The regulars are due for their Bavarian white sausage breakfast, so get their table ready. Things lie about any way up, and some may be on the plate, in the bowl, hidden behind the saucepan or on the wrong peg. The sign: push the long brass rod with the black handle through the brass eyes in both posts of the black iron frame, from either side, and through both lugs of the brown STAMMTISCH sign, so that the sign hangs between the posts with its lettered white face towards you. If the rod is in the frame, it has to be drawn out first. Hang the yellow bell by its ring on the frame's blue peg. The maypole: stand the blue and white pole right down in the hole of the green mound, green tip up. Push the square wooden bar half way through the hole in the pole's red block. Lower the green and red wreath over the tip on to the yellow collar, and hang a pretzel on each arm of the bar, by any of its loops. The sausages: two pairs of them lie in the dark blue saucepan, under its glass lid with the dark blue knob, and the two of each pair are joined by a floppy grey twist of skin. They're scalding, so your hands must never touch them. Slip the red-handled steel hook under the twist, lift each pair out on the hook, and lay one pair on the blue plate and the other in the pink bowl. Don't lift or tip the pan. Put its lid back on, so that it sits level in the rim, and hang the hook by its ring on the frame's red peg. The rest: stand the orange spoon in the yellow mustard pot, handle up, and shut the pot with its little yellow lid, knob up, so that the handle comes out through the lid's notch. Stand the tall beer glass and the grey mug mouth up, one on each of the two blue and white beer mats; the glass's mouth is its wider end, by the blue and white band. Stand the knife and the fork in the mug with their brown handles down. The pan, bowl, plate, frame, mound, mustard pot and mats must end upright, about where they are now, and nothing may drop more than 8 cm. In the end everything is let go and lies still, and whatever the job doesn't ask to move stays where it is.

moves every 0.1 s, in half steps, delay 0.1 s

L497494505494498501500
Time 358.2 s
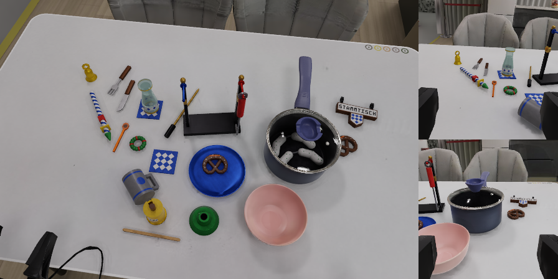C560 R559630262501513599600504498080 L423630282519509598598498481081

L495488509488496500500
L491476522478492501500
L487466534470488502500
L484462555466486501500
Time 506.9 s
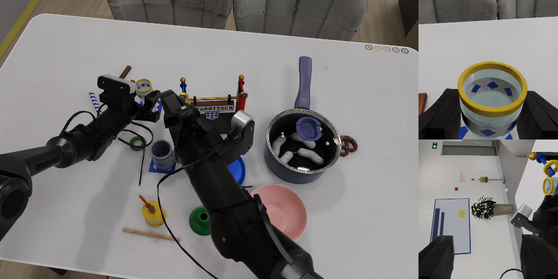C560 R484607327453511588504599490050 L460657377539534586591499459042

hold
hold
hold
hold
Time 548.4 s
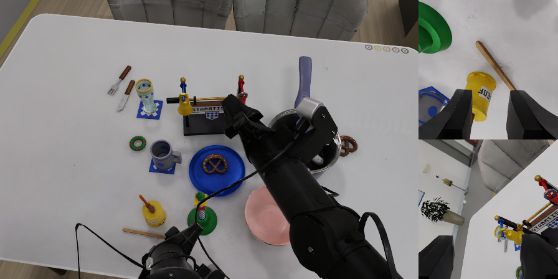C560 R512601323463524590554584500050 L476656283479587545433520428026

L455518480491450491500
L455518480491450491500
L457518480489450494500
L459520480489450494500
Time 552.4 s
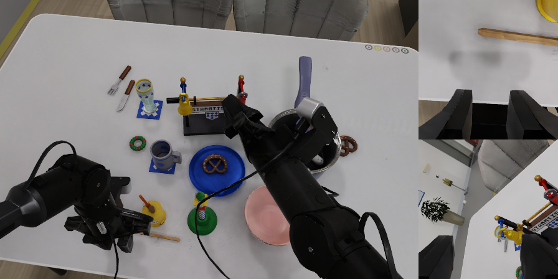C560 R512601323463524590554584500050 L454663282504597476600494494026

hold
hold
L498500502497484496500
L499500504495468495500
L499500508493456495500
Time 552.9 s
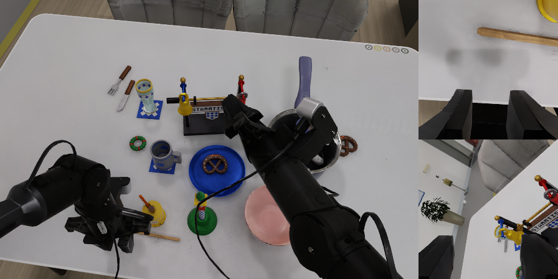C560 R512601323463524590554584500050 L454663282506597475600493498026

L499500510493450495500
L499500510491450495500
L499500510491450493500
L499500510491450493505
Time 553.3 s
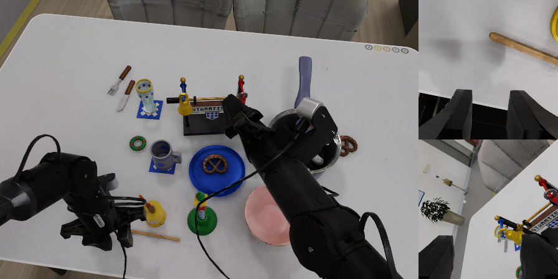C560 R512601323463524590554584500050 L454663283516595473597491524026

L499500510491450493505
L499500510491450495500
L500498512491448495500
L500498512491448493500
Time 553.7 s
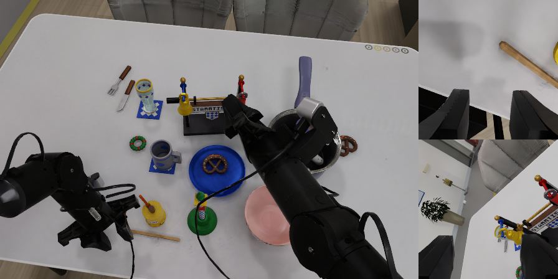C560 R512601323463524590554584500050 L453664285525593474586490549030

L500496514491448493500
L502496514491450493500
L502494516491450493500
L502494516493450493500
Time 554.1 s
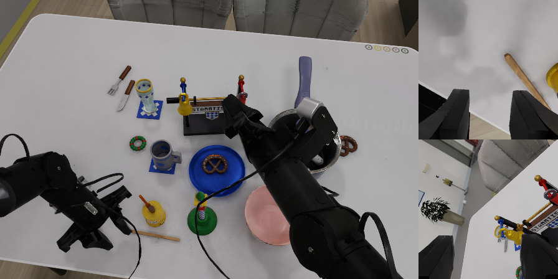C560 R512601323463524590554584500050 L453664287534591477570491571030

L502494516493448493500
L503492518491448493500
L505492518491448491500
L505492518491454491500
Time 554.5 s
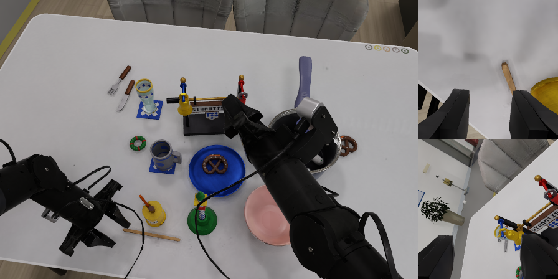C560 R512601323463524590554584500050 L453665289542589484548494588030

L504494516493458493500
L506494513493464495500
L506494511495470495500
L505492509497478494500
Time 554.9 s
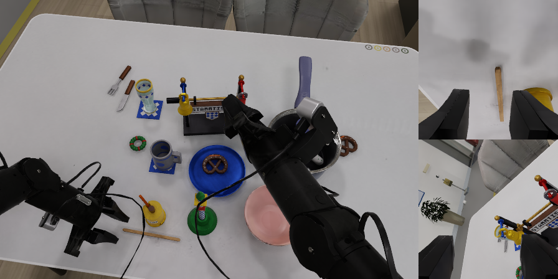C560 R512601323463524590554584500050 L453665291547588489528497596030

L505492507497484496500
L505492505497488496500
L503492504499490496500
L503492504499492496500
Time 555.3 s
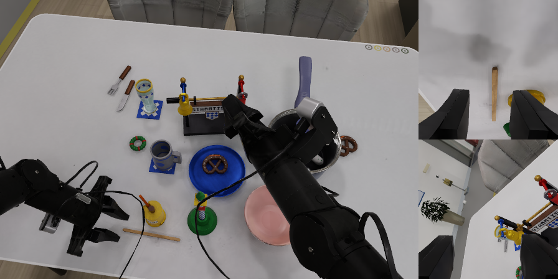C560 R512601323463524590554584500050 L453665292548587491522498598030

L503492506499492496500
L505492503500494498500
L505492503
L502494502
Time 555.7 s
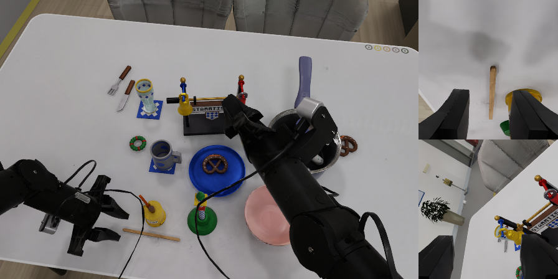C560 R512601323463524590554584500050 L453665293549587492519498598030

L502496502
hold
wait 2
L510512501498500498500
L516522502496500499500
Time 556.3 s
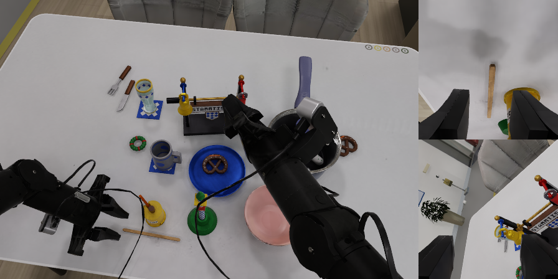C560 R512601323463524590554584500050 L453664293549587493518498598030

L518528501494500501500
L516530500
L514526500496500501500
L512522502
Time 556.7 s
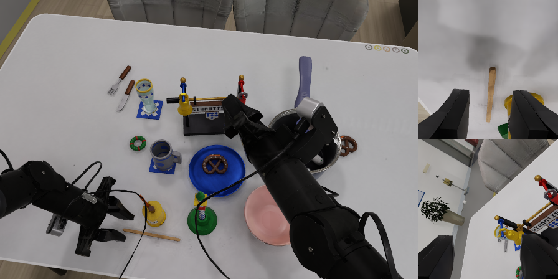C560 R512601323463524590554584500050 L456667293550586491517501599030

L512522500496502501500
L512522498
L510520499496504503500
L510516499
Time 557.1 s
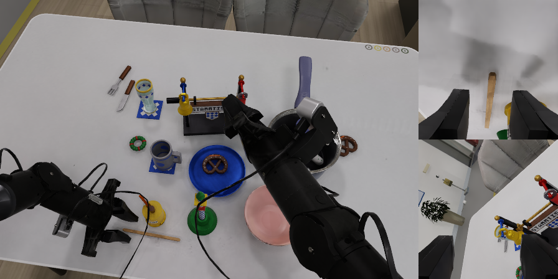C560 R512601323463524590554584500050 L457670292550586489516503599030

L506512499
L504508499
L502506502
L502506500
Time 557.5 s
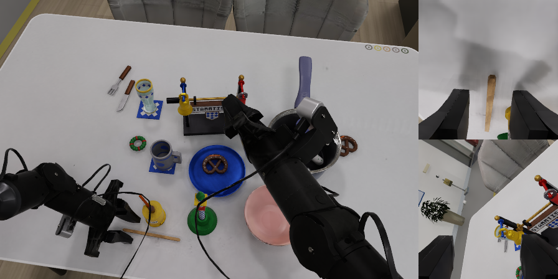C560 R512601323463524590554584500050 L458671292549586489517504599030

L502506500
L502506500
L502504500
hold
L500502500500500500470
